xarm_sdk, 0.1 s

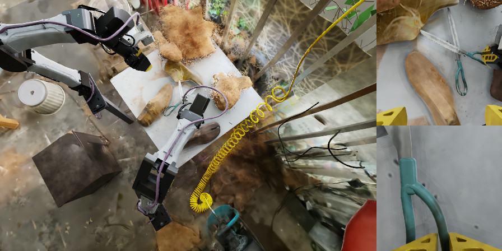R 357 -61 44, 14 28 -95, 92 -38 2, 7. L 296 172 236, 44 -41 -80, 1 -89 46, 57. Camera 236 -235 912, 10 16 -98, 85 -53 0
right.set_servo_cartesian([357.2, -61.2, 43.8, 179.0, -18.4, 67.7])
right.set_gripper_position(64)
left.set_servo_cartesian([295.8, 171.5, 235.8, 150.2, -22.7, 13.0])
left.set_gripper_position(510)

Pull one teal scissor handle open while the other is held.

right.set_servo_cartesian([349.4, -58.1, 16.5, 180.6, -15.6, 69.2])
right.set_gripper_position(0)
left.set_servo_cartesian([296.0, 171.6, 235.9, 150.3, -22.6, 13.0])
left.set_gripper_position(513)
